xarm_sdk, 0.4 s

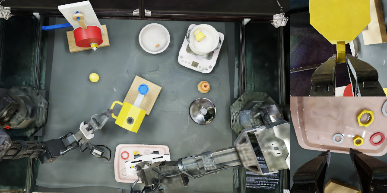R -159 -37 63, 0 0 -100, -18 98 0, 34. L 8 99 119, 58 -82 -5, 7 11 -99, 13. Camera 3 -17 860, 9 -1 -100, 3 -100 1
right.set_servo_cartesian([-158.8, -37.2, 62.6, -179.9, 0.1, -169.5])
right.set_gripper_position(419)
left.set_servo_cartesian([8.3, 99.4, 119.0, -92.8, 6.8, -145.1])
left.set_gripper_position(165)

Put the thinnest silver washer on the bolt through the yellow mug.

right.set_servo_cartesian([-158.7, -37.2, 62.6, -180.0, 0.1, -169.6])
right.set_gripper_position(404)
left.set_servo_cartesian([34.6, 92.4, 117.7, -92.6, 6.3, -145.2])
left.set_gripper_position(0)
